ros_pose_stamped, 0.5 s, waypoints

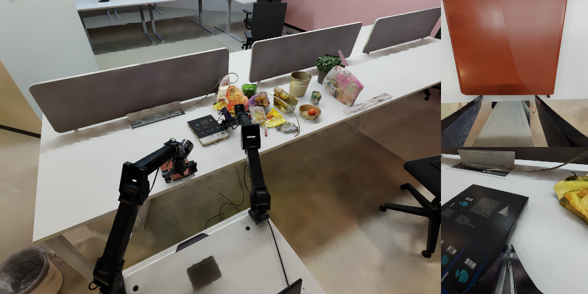R 653 -463 11, 73 39 -57, 41 -91 -9, 0. L 351 -76 26, 22 -1 -98, -5 -100 0, 88. Camera -381 94 906, 65 -35 -68, -47 -88 0
right_pose: {position: {x: 0.6529, y: -0.4630, z: 0.0108}, orientation: {x: -0.870, y: -0.166, z: -0.444, w: 0.139}}
right_gripper: {position: 0.0000}
left_pose: {position: {x: 0.3514, y: -0.0763, z: 0.0260}, orientation: {x: 0.994, y: -0.025, z: 0.109, w: 0.001}}
left_gripper: {position: 0.0878}

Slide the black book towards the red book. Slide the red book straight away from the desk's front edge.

right_pose: {position: {x: 0.6483, y: -0.3916, z: 0.0200}, orientation: {x: -0.857, y: -0.200, z: -0.447, w: 0.161}}
left_pose: {position: {x: 0.3463, y: -0.0752, z: 0.0409}, orientation: {x: 0.990, y: -0.034, z: 0.140, w: -0.005}}
left_gripper: {position: 0.0678}
